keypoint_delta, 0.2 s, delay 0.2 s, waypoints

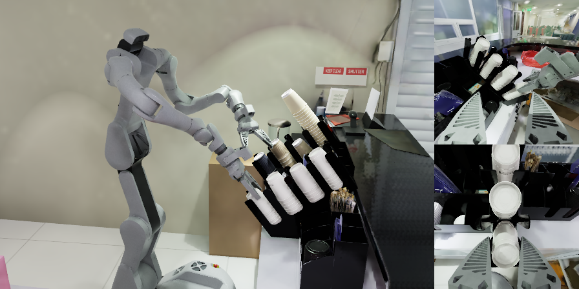R 176 832 1671, 64 76 -11, -15 -2 -99, 73. L 195 697 1861, 32 50 -81, -93 1 -37, 119. Base. Camera 1018, 0 34 94, 100 0 0

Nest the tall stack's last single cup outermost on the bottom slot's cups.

R482484506502499503499498494 L499500499497502500505500504 B500500500
